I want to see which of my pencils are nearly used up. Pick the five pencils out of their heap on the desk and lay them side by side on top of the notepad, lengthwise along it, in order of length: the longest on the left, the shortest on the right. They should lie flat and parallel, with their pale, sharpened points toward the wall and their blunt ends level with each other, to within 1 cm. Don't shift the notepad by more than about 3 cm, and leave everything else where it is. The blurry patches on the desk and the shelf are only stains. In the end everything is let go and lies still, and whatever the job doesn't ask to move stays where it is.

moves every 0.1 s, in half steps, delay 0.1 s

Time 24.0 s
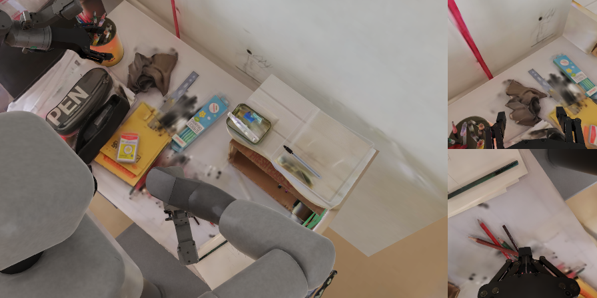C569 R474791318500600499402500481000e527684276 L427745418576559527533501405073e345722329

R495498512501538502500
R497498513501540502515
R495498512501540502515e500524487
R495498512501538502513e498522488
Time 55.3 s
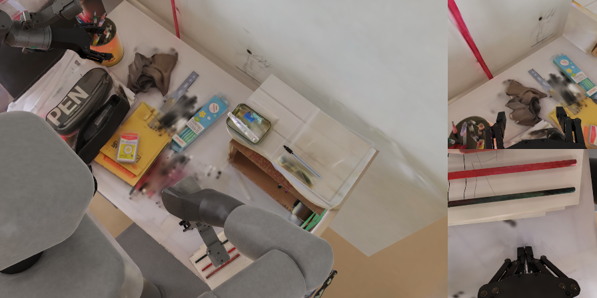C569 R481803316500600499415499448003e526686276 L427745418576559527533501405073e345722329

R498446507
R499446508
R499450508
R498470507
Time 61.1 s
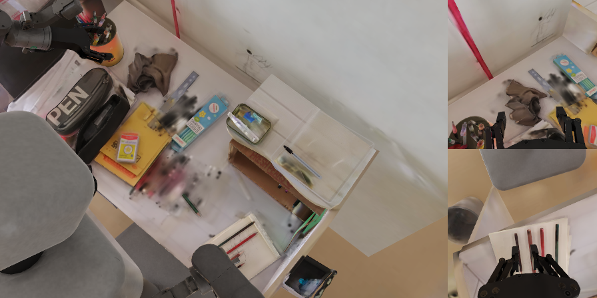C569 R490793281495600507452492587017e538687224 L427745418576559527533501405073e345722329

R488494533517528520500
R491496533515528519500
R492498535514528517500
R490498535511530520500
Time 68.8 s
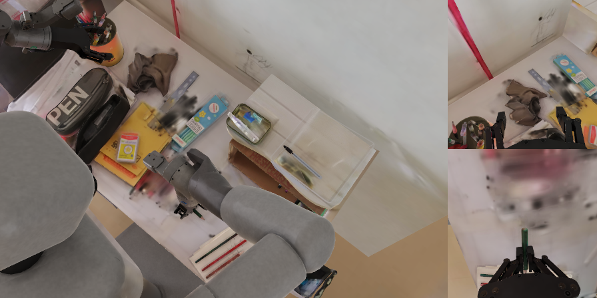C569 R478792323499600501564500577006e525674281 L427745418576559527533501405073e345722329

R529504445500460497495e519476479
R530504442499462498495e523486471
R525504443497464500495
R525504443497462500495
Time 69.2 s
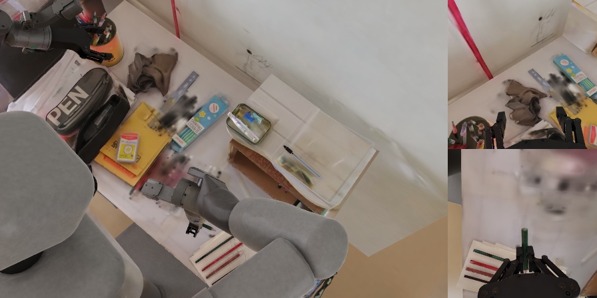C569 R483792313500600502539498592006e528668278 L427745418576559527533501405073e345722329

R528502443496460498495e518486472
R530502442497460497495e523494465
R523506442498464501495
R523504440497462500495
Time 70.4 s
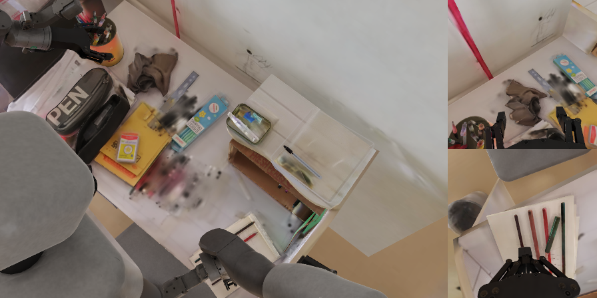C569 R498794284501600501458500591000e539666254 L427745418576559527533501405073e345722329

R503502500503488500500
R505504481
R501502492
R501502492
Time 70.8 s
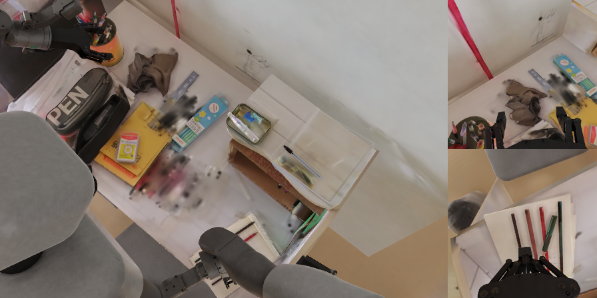C569 R498794285501600502456498590000e540666253 L427745418576559527533501405073e345722329

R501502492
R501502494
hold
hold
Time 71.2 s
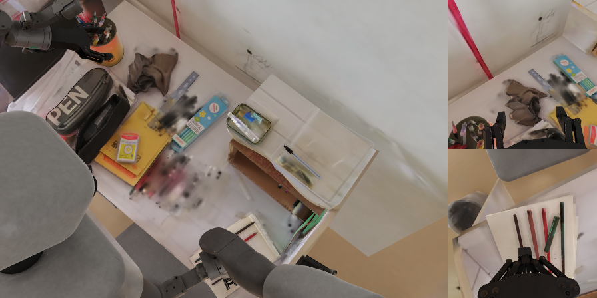C569 R498794284501600502456499590000e540667253 L427745418576559527533501405073e345722329

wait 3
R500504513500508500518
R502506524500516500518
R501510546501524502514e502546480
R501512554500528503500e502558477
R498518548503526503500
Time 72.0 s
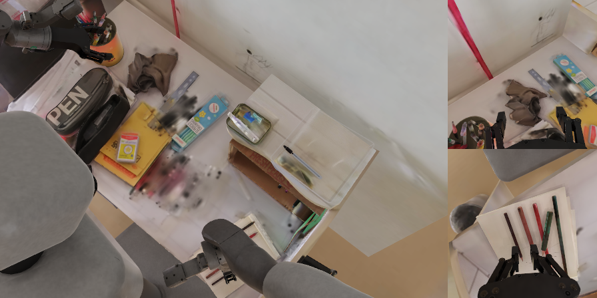C569 R499796289501600499467501594017e540671252 L427745418576559527533501405073e345722329

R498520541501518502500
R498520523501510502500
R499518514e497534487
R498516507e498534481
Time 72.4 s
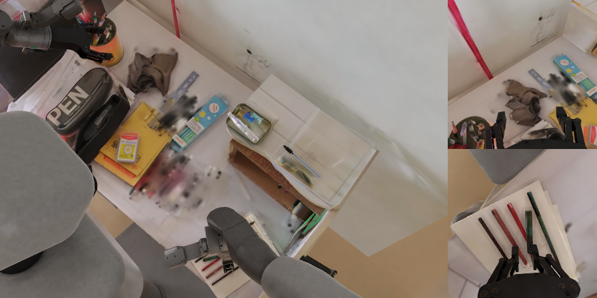C569 R499800294500600499477501597017e539678252 L427745418576559527533501405073e345722329

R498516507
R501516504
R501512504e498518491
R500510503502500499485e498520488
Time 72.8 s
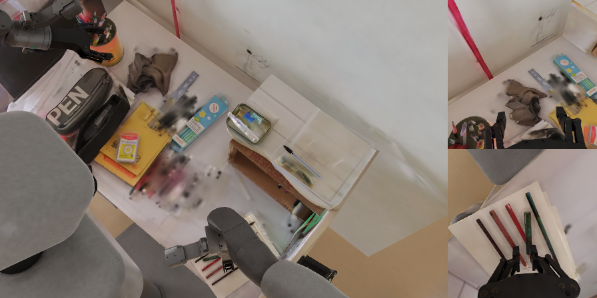C569 R499800295500600499478501597014e539681250 L427745418576559527533501405073e345722329

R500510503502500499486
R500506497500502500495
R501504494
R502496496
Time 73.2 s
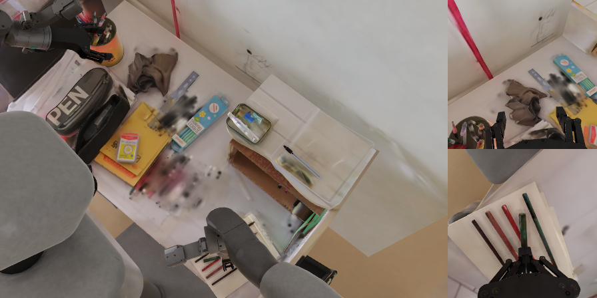C569 R499801296500600501477499597000e539683249 L427745418576559527533501405073e345722329

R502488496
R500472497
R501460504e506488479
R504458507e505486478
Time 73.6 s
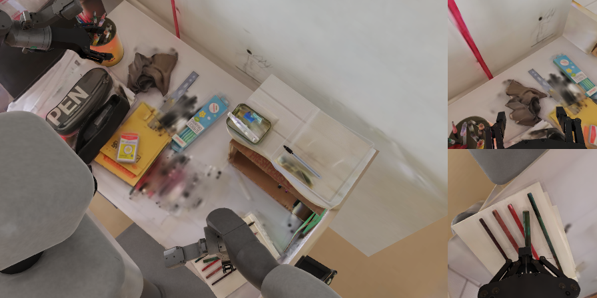C569 R499798294500600499478501597000e539681248 L427745418576559527533501405073e345722329

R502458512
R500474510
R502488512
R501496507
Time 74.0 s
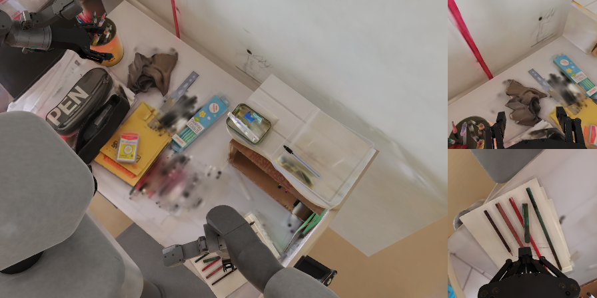C569 R499792294500600499477501597000e540679245 L427745418576559527533501405073e345722329

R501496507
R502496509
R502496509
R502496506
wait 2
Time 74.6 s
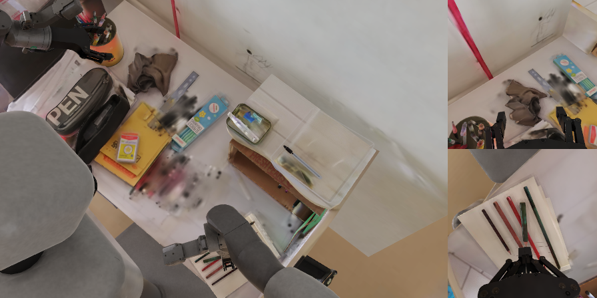C569 R499792295500600500478500598000e540679245 L427745418576559527533501405073e345722329

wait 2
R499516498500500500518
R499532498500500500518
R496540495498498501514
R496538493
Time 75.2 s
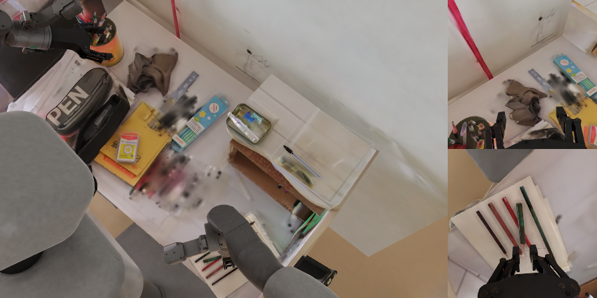C569 R499795296500600501478499598016e540680245 L427745418576559527533501405073e345722329

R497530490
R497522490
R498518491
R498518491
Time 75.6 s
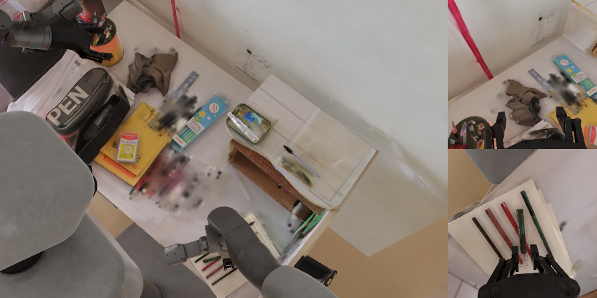C569 R499799296500600501478499598017e539683247 L427745418576559527533501405073e345722329

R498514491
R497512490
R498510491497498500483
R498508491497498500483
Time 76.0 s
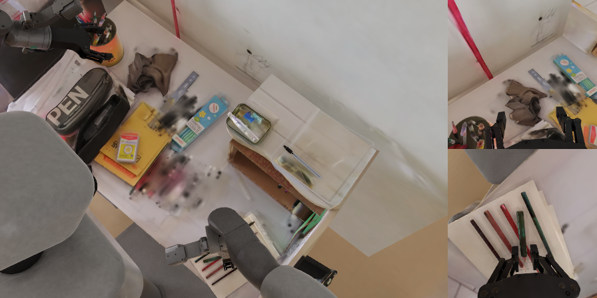C569 R499801296500600501478499598013e539684247 L427745418576559527533501405073e345722329

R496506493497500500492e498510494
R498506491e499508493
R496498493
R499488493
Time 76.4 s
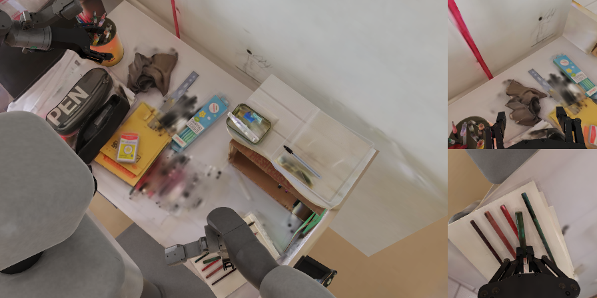C569 R499801296500600500478500597005e539685247 L427745418576559527533501405073e345722329

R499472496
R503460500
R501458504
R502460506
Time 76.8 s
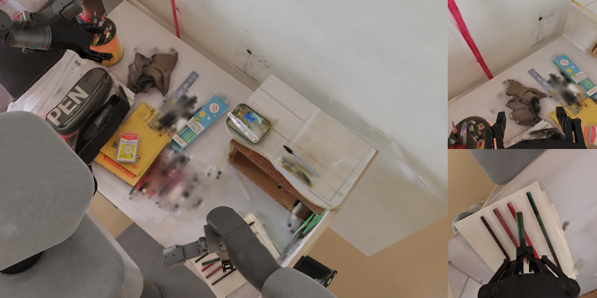C569 R498796294500600499478501597005e539682245 L427745418576559527533501405073e345722329

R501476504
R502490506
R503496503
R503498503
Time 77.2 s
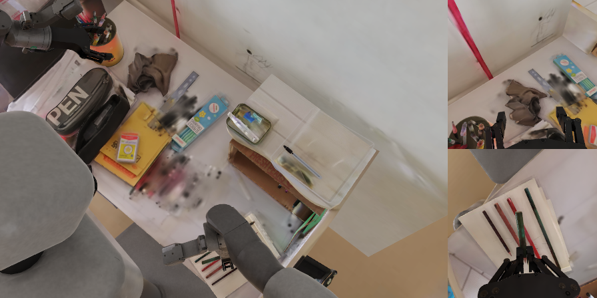C569 R499792294500600499478501598005e540680244 L427745418576559527533501405073e345722329

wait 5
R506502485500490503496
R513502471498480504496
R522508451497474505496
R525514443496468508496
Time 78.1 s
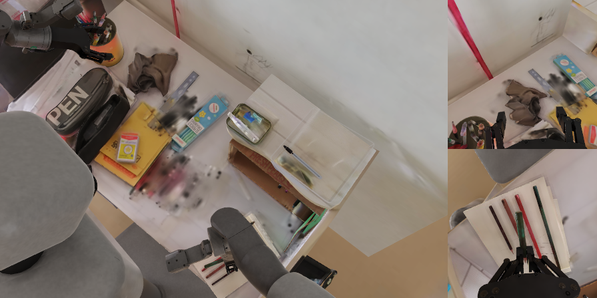C569 R500792292497600499468500595005e541678241 L427745418576559527533501405073e345722329

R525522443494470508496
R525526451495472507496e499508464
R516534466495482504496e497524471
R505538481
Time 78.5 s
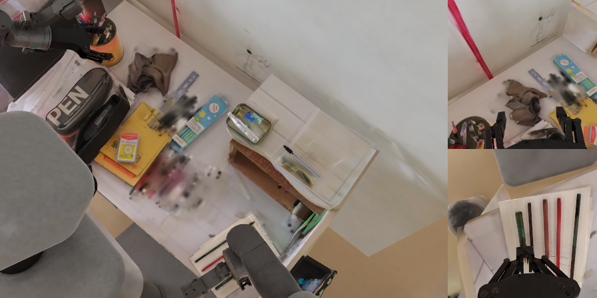C569 R505796282493600496448500585005e541677235 L427745418576559527533501405073e345722329

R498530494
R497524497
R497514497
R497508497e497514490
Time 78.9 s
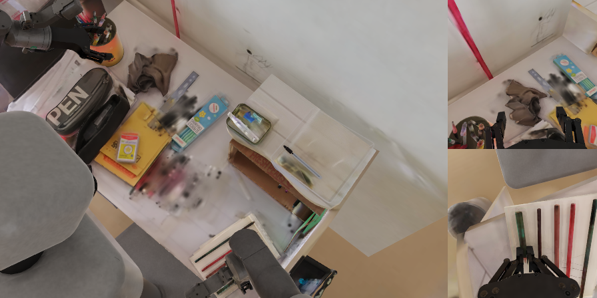C569 R505802281492600495447500585005e540681234 L427745418576559527533501405073e345722329

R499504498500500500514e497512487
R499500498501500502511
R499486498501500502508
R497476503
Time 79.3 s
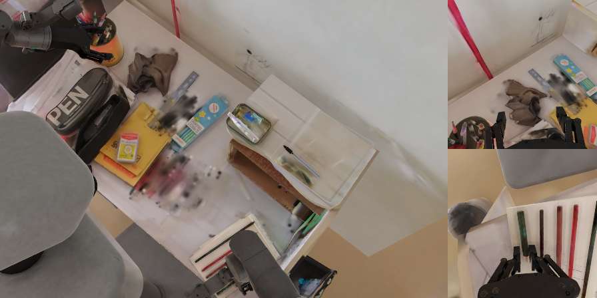C569 R505802280492600495447500585013e540682232 L427745418576559527533501405073e345722329

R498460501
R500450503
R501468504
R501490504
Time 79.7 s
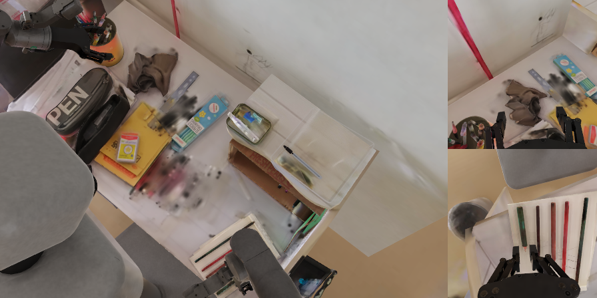C569 R505795280492600495447500585015e541679230 L427745418576559527533501405073e345722329

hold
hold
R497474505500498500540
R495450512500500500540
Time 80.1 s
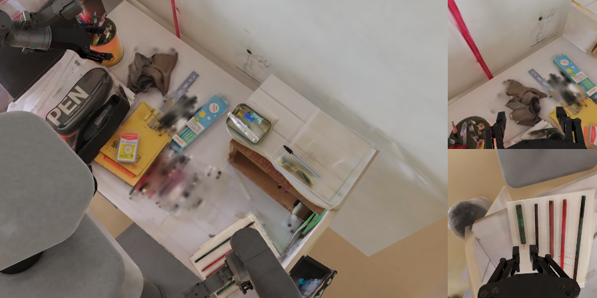C569 R505793280492600495447500585021e541677229 L427745418576559527533501405073e345722329

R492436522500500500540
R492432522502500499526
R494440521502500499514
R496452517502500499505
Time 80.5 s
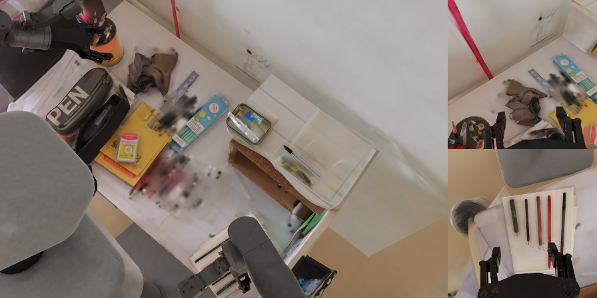C569 R503781283492599494447501585069e541673228 L427745418576559527533501405073e345722329

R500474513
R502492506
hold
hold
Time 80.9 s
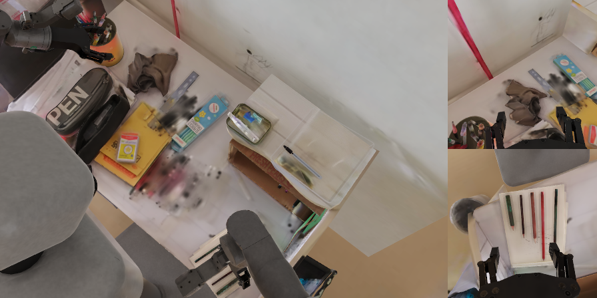C569 R503776285492600495447500585071e541671228 L427745418576559527533501405073e345722329

hold
hold
hold
hold
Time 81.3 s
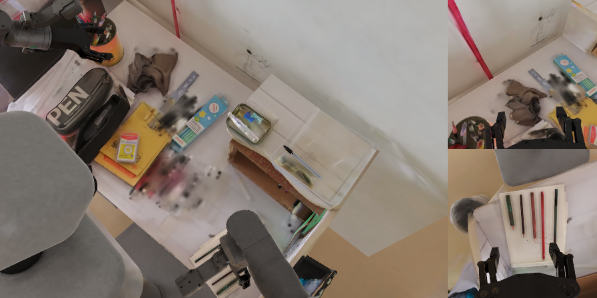C569 R503776285492600495447500585071e541671228 L427745418576559527533501405073e345722329

hold
hold
hold
hold
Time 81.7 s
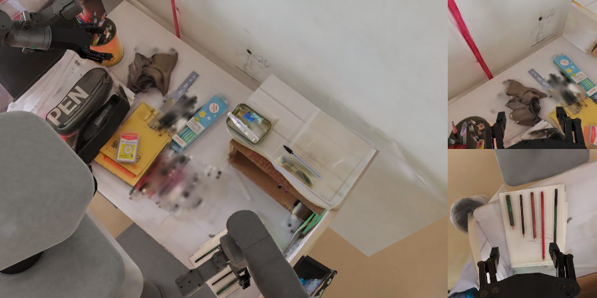C569 R503776285492600495447500585071e541671228 L427745418576559527533501405073e345722329

hold
hold
hold
hold
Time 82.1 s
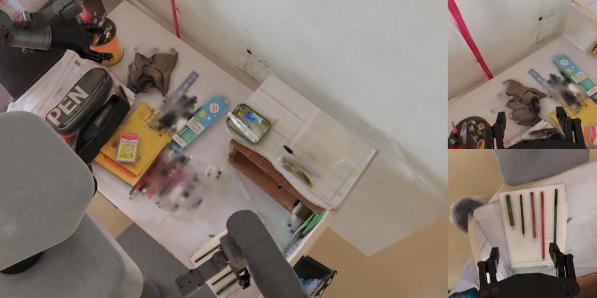C569 R503776285492600495447500585071e541671228 L427745418576559527533501405073e345722329

done
